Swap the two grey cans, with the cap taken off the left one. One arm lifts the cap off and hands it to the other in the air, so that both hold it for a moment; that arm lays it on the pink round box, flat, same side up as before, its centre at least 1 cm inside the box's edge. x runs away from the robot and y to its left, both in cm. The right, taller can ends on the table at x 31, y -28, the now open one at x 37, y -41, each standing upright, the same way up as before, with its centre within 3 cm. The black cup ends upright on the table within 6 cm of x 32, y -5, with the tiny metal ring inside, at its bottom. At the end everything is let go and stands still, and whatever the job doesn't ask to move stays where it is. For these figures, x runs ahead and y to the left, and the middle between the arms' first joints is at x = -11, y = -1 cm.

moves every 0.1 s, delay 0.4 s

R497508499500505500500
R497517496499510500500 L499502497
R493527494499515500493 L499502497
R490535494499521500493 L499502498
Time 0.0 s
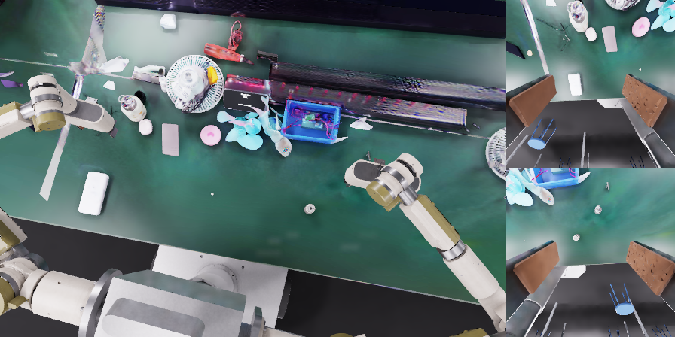C579 R569761288500600502597500475084 L389764329498600500597502475084

R489540493499522500492
R488542492498523500493
R487543492498524501492
R487543491498523501494
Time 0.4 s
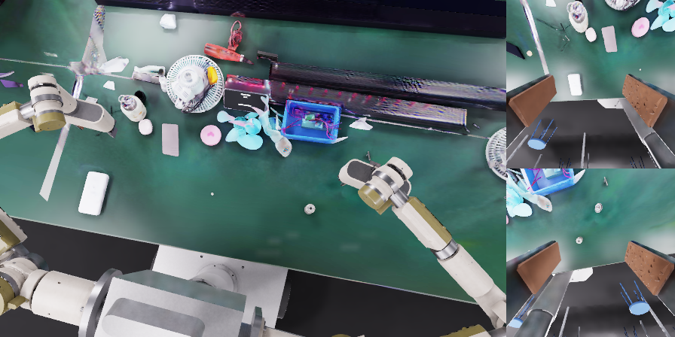C579 R565769288500600503591501458080 L389764329498600500597502475084

R488543490496523500492
R488543491495523500493
R487542492496523500492
R487542491496523500493
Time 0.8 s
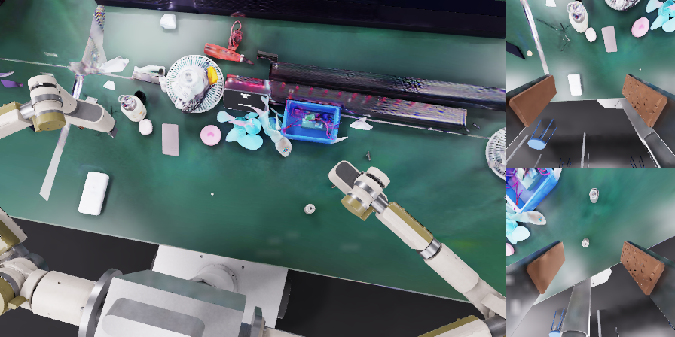C579 R560786286500600502569502428069 L389764329498600500597502475084

R487542492497523500492
R487543491497524500493
R488546491499523499492
R488548490500523499494
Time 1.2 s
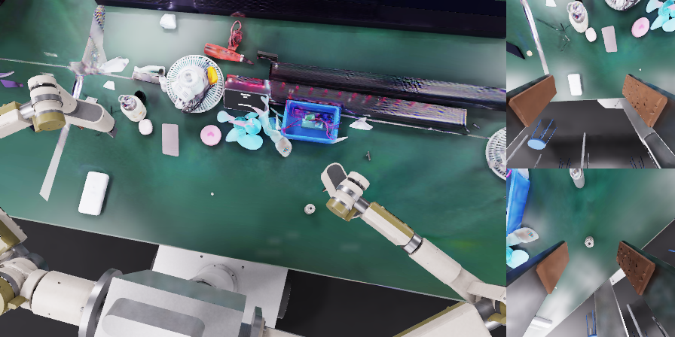C579 R553803284499600498539499408058 L389764329498600500597502475084

R493542491500515499500
R498535493500507499500
R500524494500504499500
R502515495
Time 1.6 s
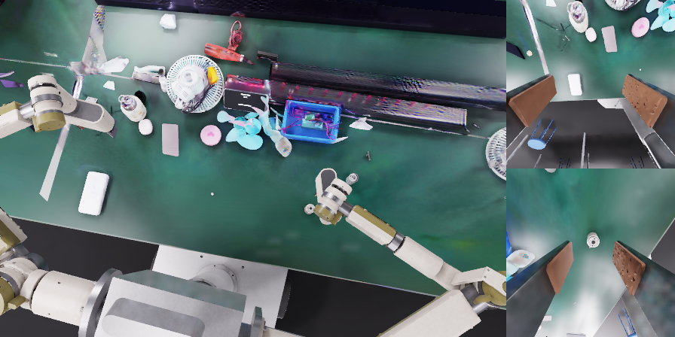C579 R547822283498600498503498400048 L389764329498600500597502475084

R502508497
R502503497
R503502497
R503501497
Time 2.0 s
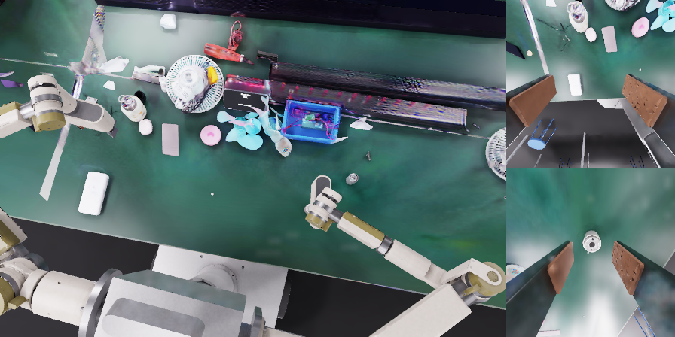C579 R545834282499600500493500400047 L389764329498600500597502475084

R503501497
R503501497
R502501498
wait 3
R502506501
R503512501
R502511500
R502508499
R501506500501500500492
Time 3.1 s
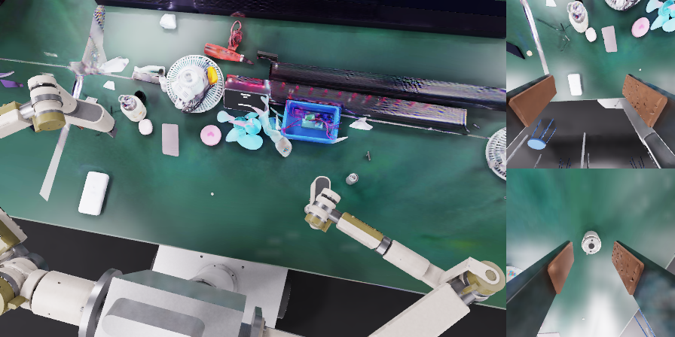C579 R545836281499600499492499400047 L389764329498600500597502475084

R500505500501500500492
R500504499500499500493
R500504499500500500495
R500502500
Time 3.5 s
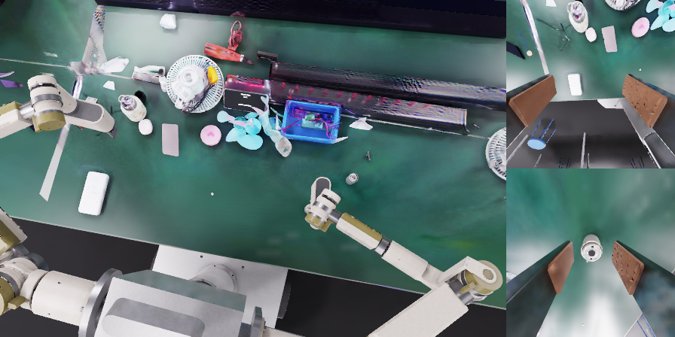C579 R546840281499600500492500400045 L389764329498600500597502475084

hold
hold
hold
R500501500
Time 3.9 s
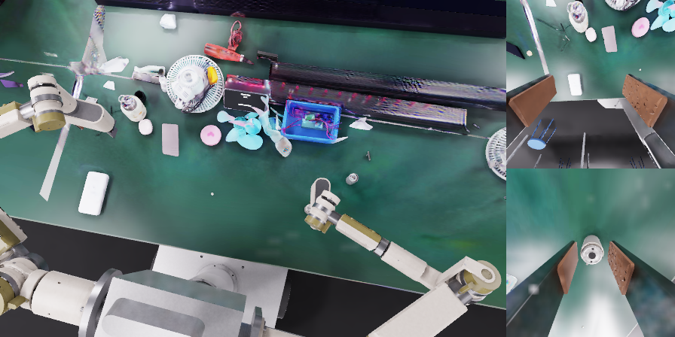C579 R546841281499600500493500400037 L389764329498600500597502475084

R499502500
hold
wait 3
R500500500500500500495
R500500500500500500495
